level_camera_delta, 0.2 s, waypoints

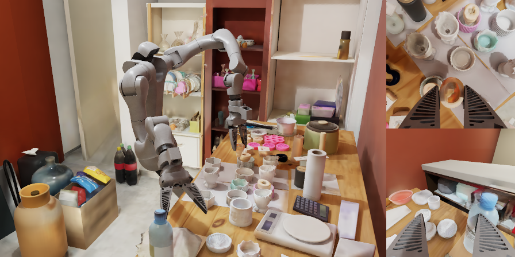R -23 618 922, 28 44 -85, -95 0 -31, 119. L 234 688 1620, 11 98 -15, -82 0 -57, 57. Base. Camera 821, 0 34 94, 100 0 0

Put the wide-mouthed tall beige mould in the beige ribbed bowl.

R500500500 L504502455500503500487 B500500500
